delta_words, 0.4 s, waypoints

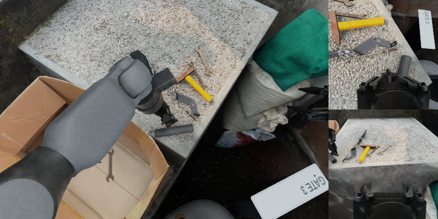R 405 647 298, -64 58 50, 62 1 78, 73. L 35 740 258, 38 92 1, 44 -17 -88, 9. Camera 993, 0 93 37, 100 0 0

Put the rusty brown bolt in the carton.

R left 47 down 13 away 32 tipnear 2 cw 6 tipright 1 close 42 L left 17 up 57 tipaway 2 cw 1 tipright 1 close 9
